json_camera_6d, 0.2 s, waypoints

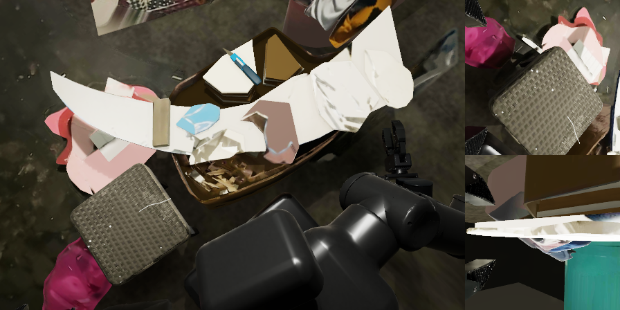R 542 -105 1142, -4 -96 28, -6 -27 -96, 42. L -465 389 876, 3 -30 95, 100 7 -1, 82. Camera 1142, 0 -22 -98
{"right": {"position": [0.542, -0.105, 1.142], "rotation": [-0.997, 0.058, 0.044, -0.058, -0.274, -0.960], "gripper": 0.042}, "left": {"position": [-0.465, 0.389, 0.876], "rotation": [0.065, -0.952, -0.300, 0.997, 0.071, -0.008], "gripper": 0.082}}

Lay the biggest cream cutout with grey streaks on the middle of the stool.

{"right": {"position": [0.492, -0.066, 1.133], "rotation": [-0.982, 0.187, 0.012, -0.076, -0.341, -0.937], "gripper": 0.043}, "left": {"position": [-0.465, 0.389, 0.876], "rotation": [0.059, -0.951, -0.304, 0.998, 0.065, -0.010], "gripper": 0.082}}
